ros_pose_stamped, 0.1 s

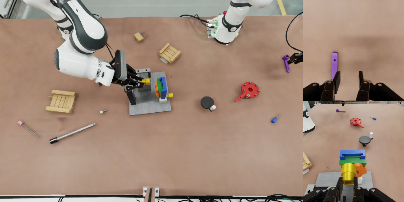R 478 -35 249, -9 76 -65, 99 10 -2, 24. L 280 856 99, -16 -4 -99, 3 -100 4, 38. Camera 827 30 932, -34 -2 -94, 0 100 -2
right_pose: {position: {x: 0.4780, y: -0.0347, z: 0.2492}, orientation: {x: -0.610, y: -0.672, z: -0.274, w: 0.318}}
right_gripper: {position: 0.0235}
left_pose: {position: {x: 0.2797, y: 0.8559, z: 0.0987}, orientation: {x: 0.997, y: 0.013, z: -0.079, w: 0.021}}
left_gripper: {position: 0.0385}

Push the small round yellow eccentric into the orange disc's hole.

right_pose: {position: {x: 0.4851, y: -0.0259, z: 0.2107}, orientation: {x: -0.604, y: -0.678, z: -0.281, w: 0.310}}
right_gripper: {position: 0.0000}
left_pose: {position: {x: 0.2758, y: 0.8844, z: 0.0890}, orientation: {x: 0.996, y: -0.021, z: -0.084, w: 0.008}}
left_gripper: {position: 0.0383}
